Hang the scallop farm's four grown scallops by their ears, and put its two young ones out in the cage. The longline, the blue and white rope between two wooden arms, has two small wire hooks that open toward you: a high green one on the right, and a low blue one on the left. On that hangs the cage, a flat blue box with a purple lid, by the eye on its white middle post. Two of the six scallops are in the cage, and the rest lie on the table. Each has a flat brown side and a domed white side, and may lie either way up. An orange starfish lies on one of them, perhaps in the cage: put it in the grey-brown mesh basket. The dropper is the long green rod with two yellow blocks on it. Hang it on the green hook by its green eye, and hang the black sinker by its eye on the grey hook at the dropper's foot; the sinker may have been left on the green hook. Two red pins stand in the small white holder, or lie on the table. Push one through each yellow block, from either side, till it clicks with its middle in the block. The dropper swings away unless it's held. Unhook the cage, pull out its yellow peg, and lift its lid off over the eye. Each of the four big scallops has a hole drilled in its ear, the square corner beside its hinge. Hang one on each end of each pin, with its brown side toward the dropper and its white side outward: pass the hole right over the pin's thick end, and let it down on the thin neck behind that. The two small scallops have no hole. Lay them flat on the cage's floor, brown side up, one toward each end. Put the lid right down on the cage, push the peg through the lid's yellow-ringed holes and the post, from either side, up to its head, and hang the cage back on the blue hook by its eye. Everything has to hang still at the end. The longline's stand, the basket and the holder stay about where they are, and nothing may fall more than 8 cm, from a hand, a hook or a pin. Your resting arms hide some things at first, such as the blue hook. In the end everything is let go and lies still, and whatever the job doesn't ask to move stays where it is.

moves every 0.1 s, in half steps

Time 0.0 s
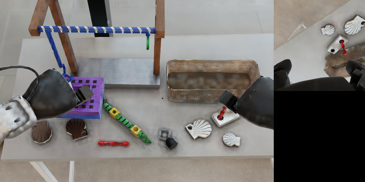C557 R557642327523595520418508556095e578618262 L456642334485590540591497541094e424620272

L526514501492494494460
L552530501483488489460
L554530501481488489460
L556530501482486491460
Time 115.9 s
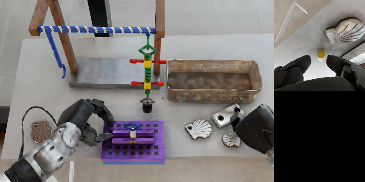C557 R569671335538582543425501566027e573623270 L479666333564577499503499600026e433630279

R477458477500498500505 L513462489
R469452476500498502505 L527448485
R475466485502496500505 L531452482502500498500
R486482495502498500505 L527464483
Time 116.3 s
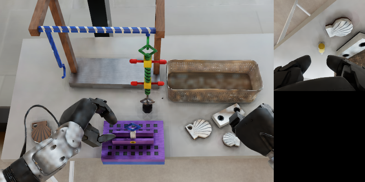C557 R566665332538582543424500566028e577617266 L482660330564577499502500600026e433629279

R494496500 L521472487
L519476489
L520478491
L520480491
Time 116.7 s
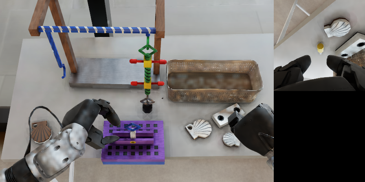C557 R566665332538582543424500565028e577617266 L484658328563578499501501600026e434630280

L520480491500502498500
L518480493
L514484495
L510488498
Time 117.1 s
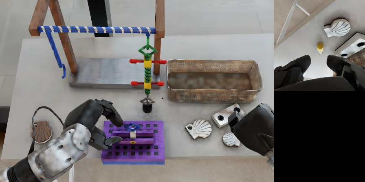C557 R566664332538582544424500565028e577617266 L486657327563578498501502600026e435630281

L510488500
L508488500
L508488502
L508488502
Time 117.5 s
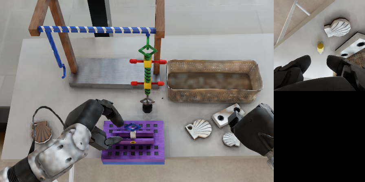C557 R566664332538582544424500565028e577617266 L486656327563578498501501600026e435630281

L506492502
L506496500
L504496500
hold
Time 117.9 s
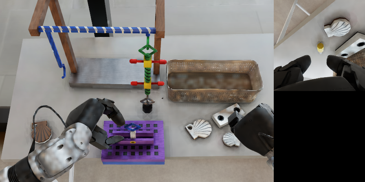C557 R566664332538582544424500565028e577617266 L487656327564577498502501600026e435630281

hold
hold
hold
L500516500500498500519
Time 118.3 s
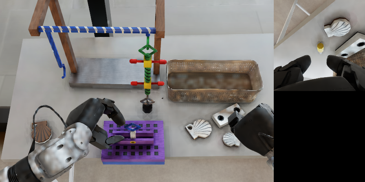C557 R566664332538582544424500565028e577617266 L487655327564577498502500600028e435630281

L498526500500498500519
L498532500500498500516
L496528502500500502511
L496526502500500502508
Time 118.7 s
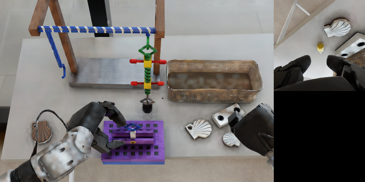C557 R566664332538582544424500565028e577617266 L487659327565576499502500600038e435631280

L496526500500500502507
L496522498500500502506
L498520498500500502506
L498520500500500502506
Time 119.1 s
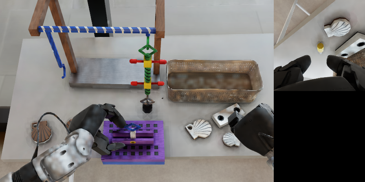C557 R566664332538582544424500565028e577617266 L487662327565576499502500600039e435632279

L496522500500498502506
L496518498500498502505
L496512498500500502505
L498508498498500502505
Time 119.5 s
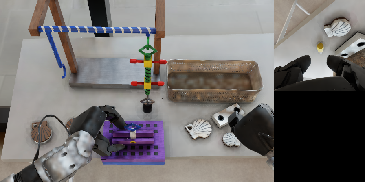C557 R566664332538582544424500565028e577617266 L487664327565576499502500600040e436633279

L498506498498500502505
L496506498498500504505
L496506498498500502505
L496504498500500502505
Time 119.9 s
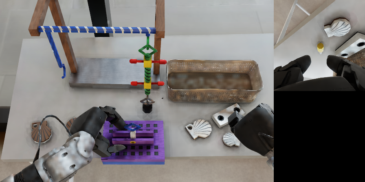C557 R566664332538582544424500565028e577617266 L487664327565576498502501600040e436633279

L496502500500500502505
L498502500500500502505
L500502500500500500505
L498500500500500500505
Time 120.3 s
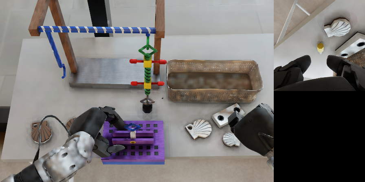C557 R566664332538582544424500565028e577617266 L487664327564577499502500600040e436633279

L500500500500500500505
L500500500500500500460
L502500500500500500460
L502500500500500500470
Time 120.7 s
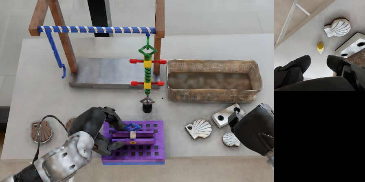C557 R566664332538582544424500565028e577617266 L487665327564577499502500600025e436633279

L502500500500500500478
L500500500500500500478
L500500500500500500478
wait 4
L500486500
L500472500
L500454500
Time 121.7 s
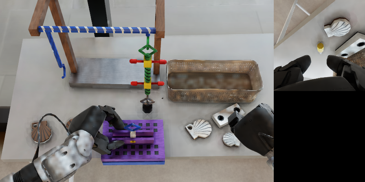C557 R566664332538582544424500565028e577617266 L487662327563577499502500600025e435632279

L500446498
L500438498
L500434498
L498430498
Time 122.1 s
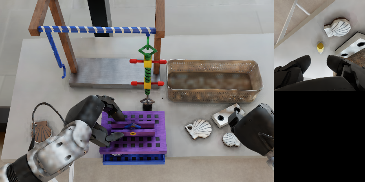C557 R566664332538582544424500565028e577617266 L487652327564577499502500600025e435629283

L498428496
L496428496
L496430496
L480444493498492500490
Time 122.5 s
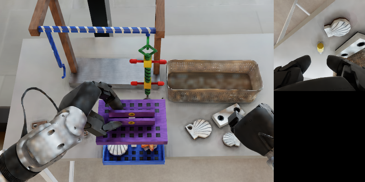C557 R566664332538582544424500565028e577617266 L486639327564577500501499600025e436624287

L463456490498484500490
L439472489498476500490
L429482485496474498490
L439490491498476496490
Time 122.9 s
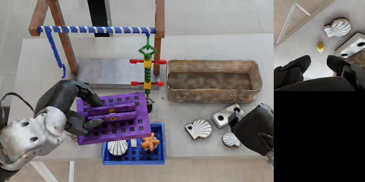C557 R566664332538582544424500565028e577617266 L476635326562578508487500599025e431620284

L440498501500476496490
L434504509500472496490
L429506516502470498490
L429508524504470496490e466470456
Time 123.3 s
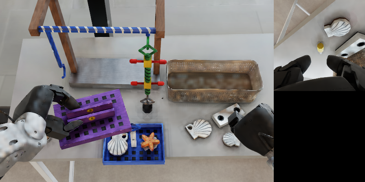C557 R566664332538582544424500565028e577617266 L465637327560578517472501596025e426619277

L425512530504470498490e468466458
L427518530504470496490
L431522529502470494490
L421518532504466498490
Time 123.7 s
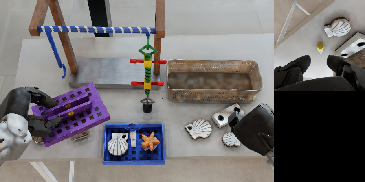C557 R566664332538582544424500565028e577617266 L452641331557577528455502589025e422616271

L420516534504466500490
L417518532504468500490
L415518532504468500490
L417522528502468500490
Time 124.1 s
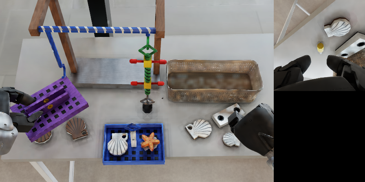C557 R566664332538582544424500565028e577617266 L439645336551577539439501579025e422617270

L421526532502468500490
L424530536500470500490
L426532538502472502490
L428536540502472502490
